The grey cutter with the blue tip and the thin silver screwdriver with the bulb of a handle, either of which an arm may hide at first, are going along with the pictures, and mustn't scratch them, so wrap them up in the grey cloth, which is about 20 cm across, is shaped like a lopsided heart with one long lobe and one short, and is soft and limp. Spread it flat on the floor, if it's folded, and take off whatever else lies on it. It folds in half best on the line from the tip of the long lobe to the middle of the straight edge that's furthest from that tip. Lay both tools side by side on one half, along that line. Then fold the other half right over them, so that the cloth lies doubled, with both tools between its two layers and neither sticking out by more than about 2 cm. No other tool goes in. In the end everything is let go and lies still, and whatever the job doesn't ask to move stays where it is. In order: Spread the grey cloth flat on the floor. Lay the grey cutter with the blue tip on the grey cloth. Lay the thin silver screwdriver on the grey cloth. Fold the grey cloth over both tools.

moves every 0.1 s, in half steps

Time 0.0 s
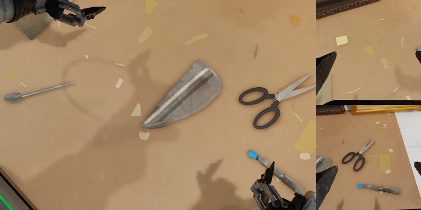C574 R566682266538557573588502453102e481617143 L472683358567556549560500420101e346629273

L511510488498500504460
L523522477495502507460
L540530464494504508460
L543536461494504511460
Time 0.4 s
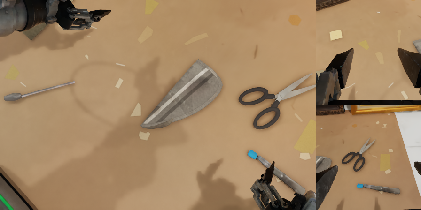C574 R566682266538557573588502453102e481617143 L476688352564562546559501419053e350631273

L543532461492504509464e527518527
L540532464492502509478e526516533
L543536461494504511492
L546536456492504509500
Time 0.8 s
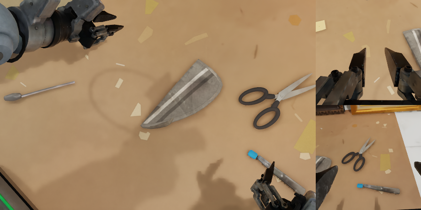C574 R566682266538557573588502453102e481617143 L484695344559569541557500418025e357635278

L545536457492504512500
L546538459492504512500e537516553
L548536460492504509500e527508596
L545538463495506512500
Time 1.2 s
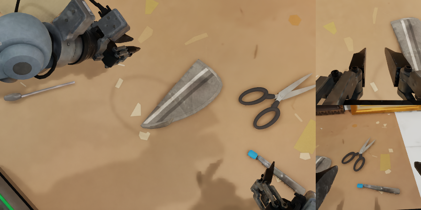C574 R566682266538557573588502453102e481617143 L493704335554576536556499417025e365638288

L546538459495506512500
L546536459495506512500e554504570
L542538463495506512500e559502566
L546536464495506512500
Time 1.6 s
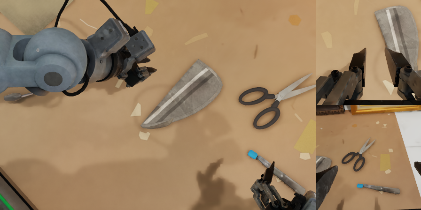C574 R566682266538557573588502453102e481617143 L501712326548583530553500415025e376640300

L543536461495504512500
L545536460494504511500
L543540461492504512500e573500531
L542538466495504512500e575496530
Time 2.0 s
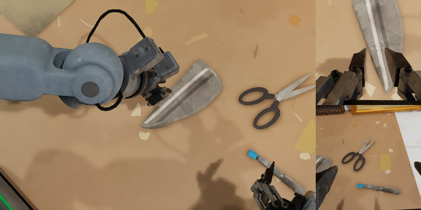C574 R566682266538557573588502453102e481617143 L510719317541588523551499414025e390640305

L540532473497504511500
L533530474495502510500
L525526480497502508500
L518522484498502507500e544488525
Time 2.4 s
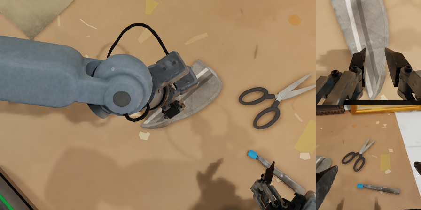C574 R566682266538557573588502453102e481617143 L516725311536592519550499413025e401640306

L516516488498502507500e538486530
L511506501
L510506499
L507510493e520488525
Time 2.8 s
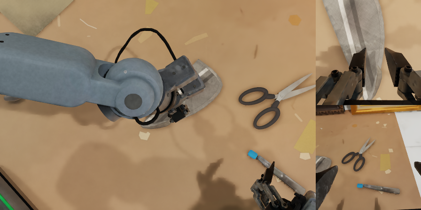C574 R566682266538557573588502453102e481617143 L519727309533593518549499413025e406639310

L510508491497500503500e526484533
L510504502
L510506502501502501500
L509510492500502503500e527486521
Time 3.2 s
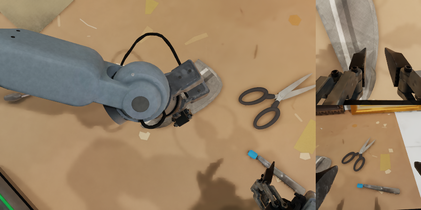C574 R566682266538557573588502453102e481617143 L520729307532593516549499413025e410636313

L506506497e526480533
L505498509
L500500508
L498500504
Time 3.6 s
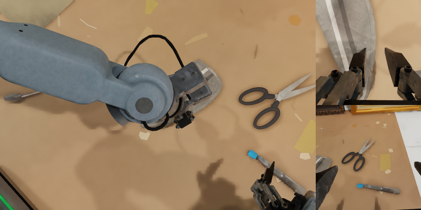C574 R566682266538557573588502453102e481617143 L521729307531593517548499412025e413634317

L501500504
L501500504
hold
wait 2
L504514502
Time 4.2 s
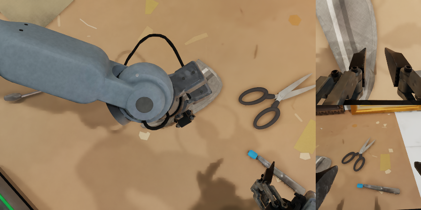C574 R566682266538557573588502453102e481617143 L521730307532593517548499413025e414634317

L507526505
L503522503
L503518503e524482524
L507516502e528478529
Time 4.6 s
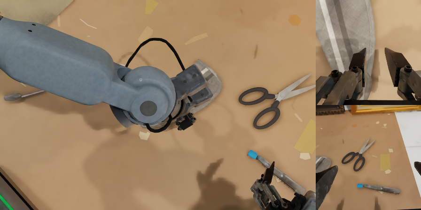C574 R566682266538557573588502453102e481617143 L522734307531594516549498413025e416633318

L505514512
L501516507
L504516499
L504514502e522486513
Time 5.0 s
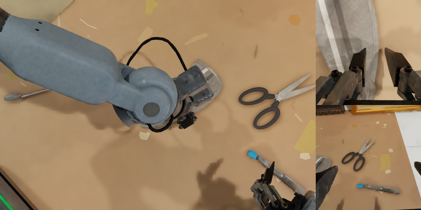C574 R566682266538557573588502453102e481617143 L523737308531593517549499413025e419632319

L505514503e523482517
L503508506
L499506501500500500475
L497504500499498501475
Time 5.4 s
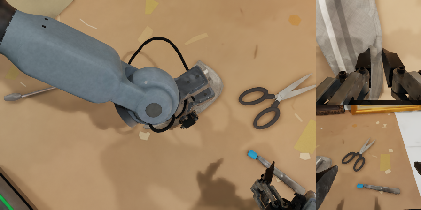C574 R566682266538557573588502453102e481617143 L524738309532593517549499413012e422629321

L496504498499500501486
L496504501501500501492
L497502500500500500492
L497502500500500500492
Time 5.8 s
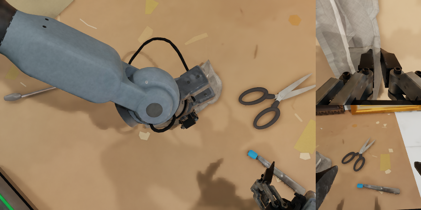C574 R566682266538557573588502453102e481617143 L524738309532593517549499413009e422629321

L497502500
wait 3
L493484504500492500492
L488466511500484500492
L489450515499476499492
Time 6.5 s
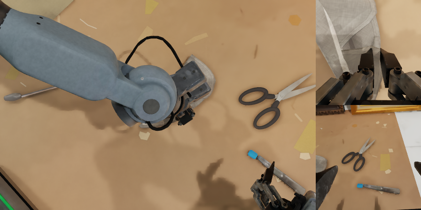C574 R566682266538557573588502453102e481617143 L521735311529594520556500417009e419630322

L492440515499472499492
L486442520499468499492e482500510
L483446526499466496492e480500510
L474460537500464497492
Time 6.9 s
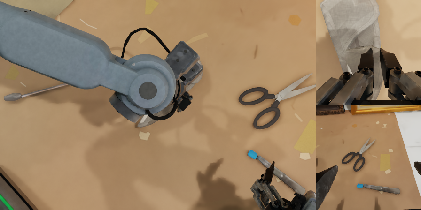C574 R566682266538557573588502453102e481617143 L516725317523593527575500434009e415631323

L467470535499464499492
L458484537499466499492
L455492540500466497492
L450508540500468500492
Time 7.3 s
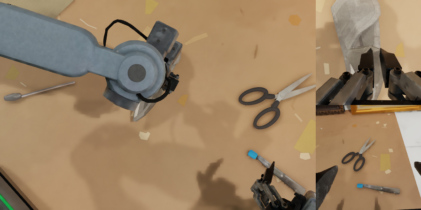C574 R566682266538557573588502453102e481617143 L506723326516593532589500455009e408632323

L451516535499472499492
L454526533499480499492
L463528525500490500492
L478522514500494500492
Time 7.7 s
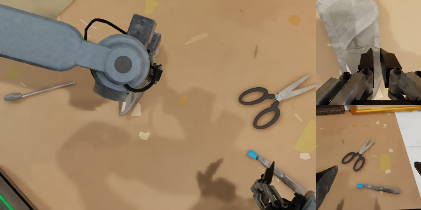C574 R566682266538557573588502453102e481617143 L497728332512593533594500466009e402633323

L485520513
L488520513
L487518512
L493512507500498500492
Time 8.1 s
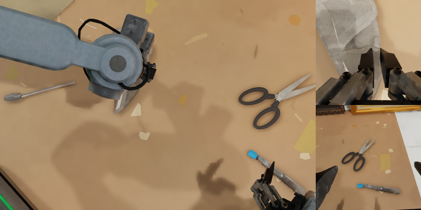C574 R566682266538557573588502453102e481617143 L494732334512593533594500467009e400633323

L497510505
L497510505e502494509
L495510507e501494510
L498508510
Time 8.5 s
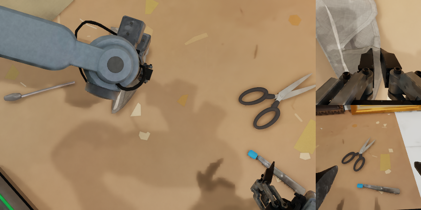C574 R566682266538557573588502453102e481617143 L492735335512594533595500468009e400632324

L500506508
L501504507
L501500504
L503498503
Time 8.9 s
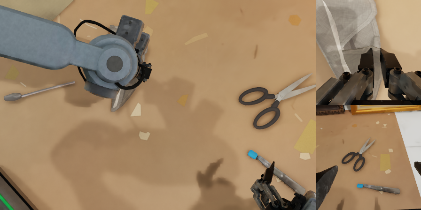C574 R566682266538557573588502453102e481617143 L491735336512594533595500468009e399632324

L504498502
L504498502
L506498500
L506498500
L503498500
L503498500
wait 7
L496480501496504493492
L491460502494510487492
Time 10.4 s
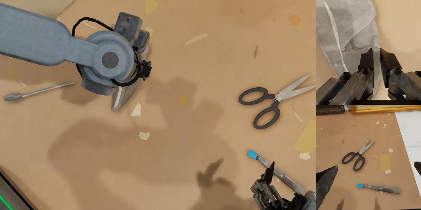C574 R566682266538557573588502453102e481617143 L492732336516593532594495466009e395631326

L483446505490514482492
L486436496487516479492
L489426497487518477492
L492424491487520474492
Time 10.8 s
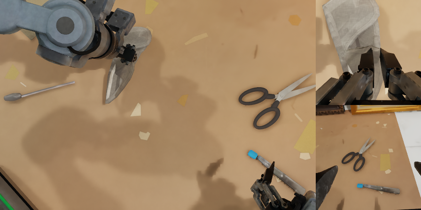C574 R566682266538557573588502453102e481617143 L490719337534592520587477455009e379623334

L492422491487518474492e415456519
L491422490487518477492e421456514
L494432490488516481492
L495444494491514484492
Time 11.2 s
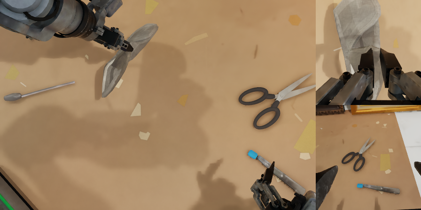C574 R566682266538557573588502453102e481617143 L489704335551586507575460448009e365614338

L496472496495506491492
L494494500
L496502496
L496502498
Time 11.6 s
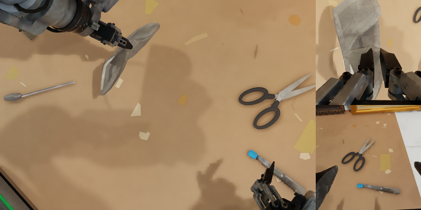C574 R566682266538557573588502453102e481617143 L489702335553584505573457447009e362612339

L496504498
L496504498
hold
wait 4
L512514489503504503492
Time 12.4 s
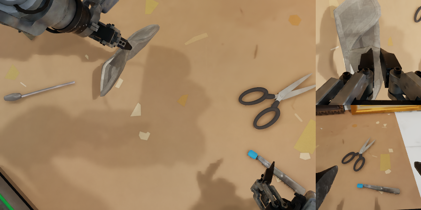C574 R566682266538557573588502453102e481617143 L488703335552585506574458447009e363613339

L524528479505508506492
L537538467508512509492
L541544468511514512492
L534532475507510507492
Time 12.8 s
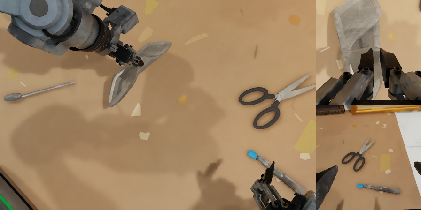C574 R566682266538557573588502453102e481617143 L495710328547588506571466439009e374620337

L532534479507510507492
L535544477511512512492
L531532475507510507492
L530532479507510507492
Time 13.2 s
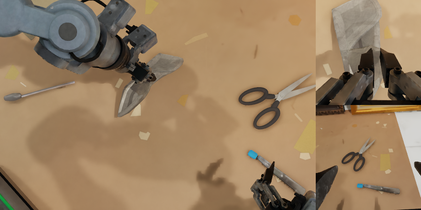C574 R566682266538557573588502453102e481617143 L501717323542590508569474432009e385625334

L532542482512510511492
L543546467512512511492
L539548468512514511492
L534544475511512509492
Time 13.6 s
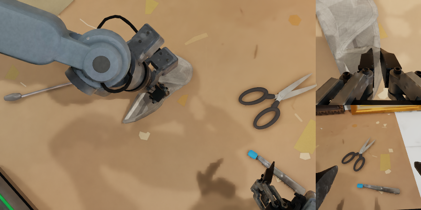C574 R566682266538557573588502453102e481617143 L509726316537592512564484425009e398629329

L530538479508508509492
L516524491505504506492
L514518495505504503492
L514520495505504503492
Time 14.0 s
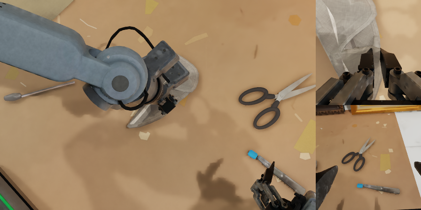C574 R566682266538557573588502453102e481617143 L513732313534593514562489422009e405631326

L518518487505504503492
L513512494
L510508496501502501492e522494504
L510508499501504501492e522492507
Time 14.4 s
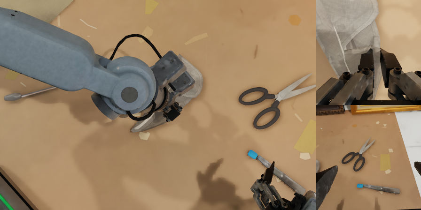C574 R566682266538557573588502453102e481617143 L515734311533593515561492421009e410631324

L513508496504504502492
L510508494
L510508494503502500492
L507508499
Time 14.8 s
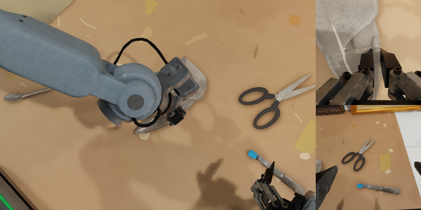C574 R566682266538557573588502453102e481617143 L517736309532593516560493420009e413631323

L504504499501502501514
L504500502501502501514e511492506
L504498502500502500511e508492509
L504498504
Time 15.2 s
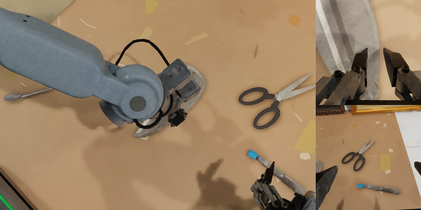C574 R566682266538557573588502453102e481617143 L517737309532593516559494419022e415631323

hold
hold
hold
hold
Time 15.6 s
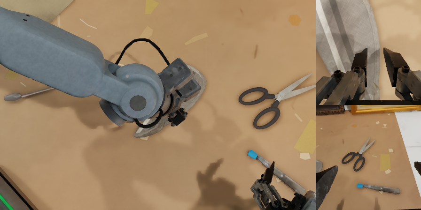C574 R566682266538557573588502453102e481617143 L517736309532593516559494419022e415631323

hold
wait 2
L496488498501488501500
L490478498503476503500
L490472485501472501500
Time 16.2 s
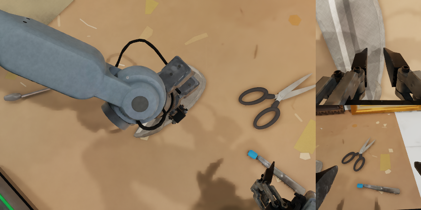C574 R566682266538557573588502453102e481617143 L516734311528593522568497427022e414632322

L484474482501470501500
L478478487503472503500
L478480487500474503500
L488490489499486501500
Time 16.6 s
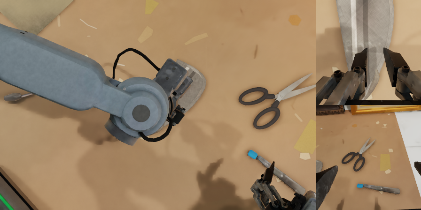C574 R566682266538557573588502453102e481617143 L512729310522593528580500441022e414634317

L498498491
L497500494
L497500494
L497500494
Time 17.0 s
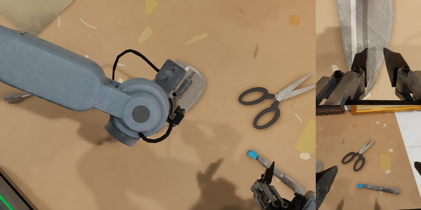C574 R566682266538557573588502453102e481617143 L512729310521594528581499441022e413634317

hold
hold
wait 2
L493504495500512500500
L488510492500524500500
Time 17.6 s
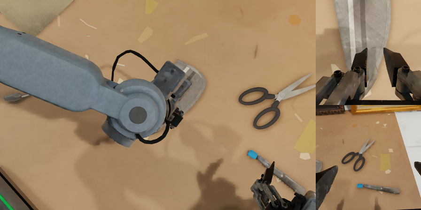C574 R566682266538557573588502453102e481617143 L511730308523594527577499437022e412634318

L481514493500530500500
L483512493501532499500
L490506498501520499500
L494508500500514500500
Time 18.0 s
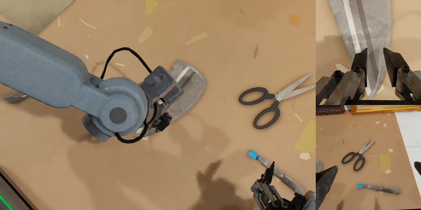C574 R566682266538557573588502453102e481617143 L507733307528594522565499424022e408632322

L500510500500514500500
L496510504501512501500
L500512506501506501500
L504514510
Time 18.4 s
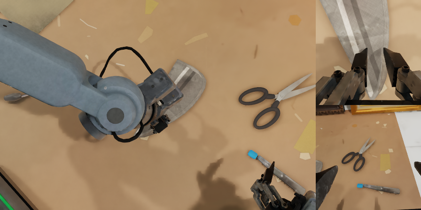C574 R566682266538557573588502453102e481617143 L507735306528594520560499420022e408632324

L505514509
L504510507
L504504504501500499479
L504502504501500499479
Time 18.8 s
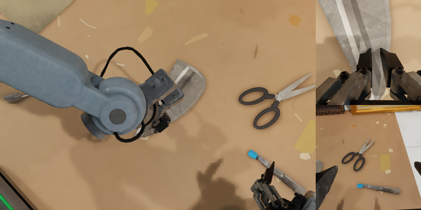C574 R566682266538557573588502453102e481617143 L508736307529593521560499420006e409632323

L501502501500500500488
hold
hold
hold
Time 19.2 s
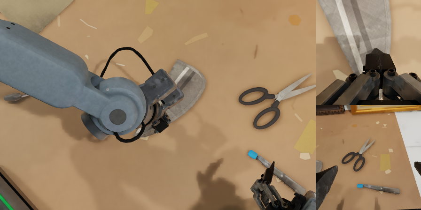C574 R566682266538557573588502453102e481617143 L508737307529594521560499420000e409632323

hold
hold
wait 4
L500500500500500500521
L500500500500500500521
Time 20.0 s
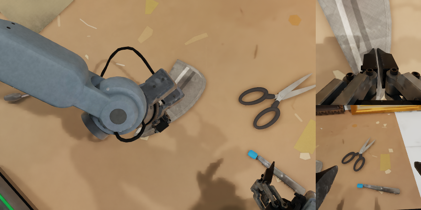C574 R566682266538557573588502453102e481617143 L508737307529594521560499420010e409632323

L500500500500500500517
L500500500500500500505
hold
hold
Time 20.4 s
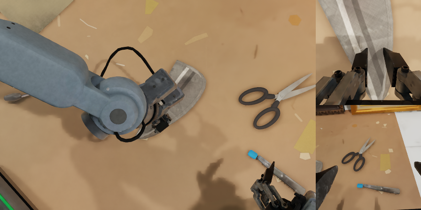C574 R566682266538557573588502453102e481617143 L508737307529594521560499420021e409632323

hold
L500504500
L500508500
L499506501500500500479
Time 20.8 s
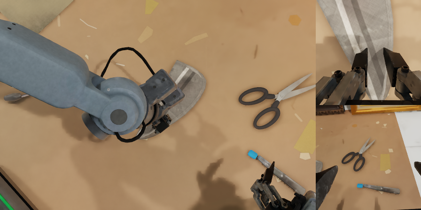C574 R566682266538557573588502453102e481617143 L508737307529594521560499420016e409632323

L499502501500500500479
L497502503500500500489
L498502504
L498502504
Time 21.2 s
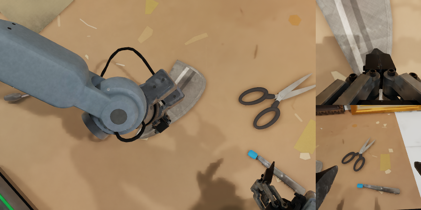C574 R566682266538557573588502453102e481617143 L508737307529594520560499420000e409632323

hold
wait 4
L505484503500498500523
L512468508500496500523
L534472518501496499518
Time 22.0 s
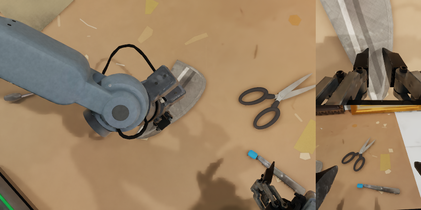C574 R566682266538557573588502453102e481617143 L510735309528594521561499421020e410631324

L544486522501496499505
L538496522
L519500515
L515504511500496500500
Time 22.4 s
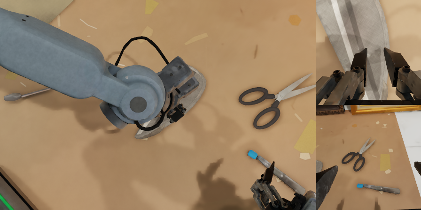C574 R566682266538557573588502453102e481617143 L515734312528593522563500422023e415631323

L518506508
L521504508
L515504511
L508502506
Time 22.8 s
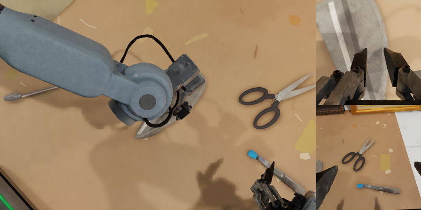C574 R566682266538557573588502453102e481617143 L518735314528593523563500423023e418630322

L507506502
L506510500
L503514500e513494502
L503512500e511494503
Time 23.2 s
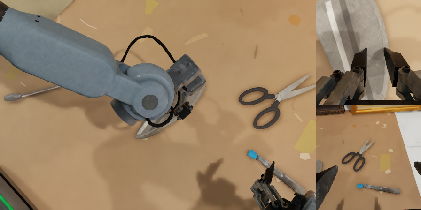C574 R566682266538557573588502453102e481617143 L519737314528593522564499423023e419630322

L503504500500500500477
L501502499500498500477
L499502499500498500488
L500500497499500501492
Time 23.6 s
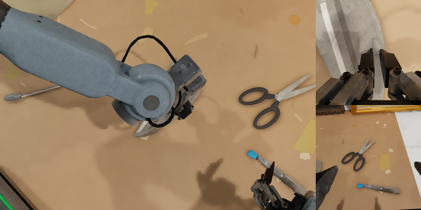C574 R566682266538557573588502453102e481617143 L519737315528593523564499423009e420630322

L499500496499500501492
L500500497500500500492
hold
hold
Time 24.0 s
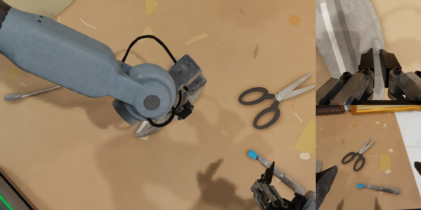C574 R566682266538557573588502453102e481617143 L520737315528593522564499423009e420630322

hold
hold
hold
hold
